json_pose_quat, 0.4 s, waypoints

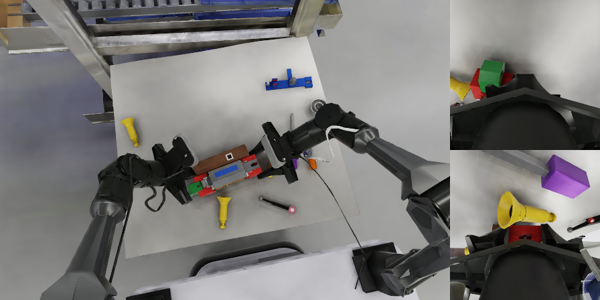R 309 -38 22, -14 70 -70, -98 -18 1, 50. L 319 143 26, 9 -49 -87, 94 33 -9, 0. Camera 161 84 750, 27 -6 -96, -19 -98 1
{"right": {"position": [0.309, -0.038, 0.022], "rotation": [0.242, -0.709, 0.591, 0.299], "gripper": 0.050}, "left": {"position": [0.319, 0.143, 0.026], "rotation": [0.183, 0.548, 0.796, -0.181], "gripper": 0.000}}

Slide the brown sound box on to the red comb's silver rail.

{"right": {"position": [0.305, -0.035, 0.021], "rotation": [0.242, -0.713, 0.586, 0.300], "gripper": 0.008}, "left": {"position": [0.322, 0.141, 0.025], "rotation": [0.219, 0.492, 0.832, -0.135]}}
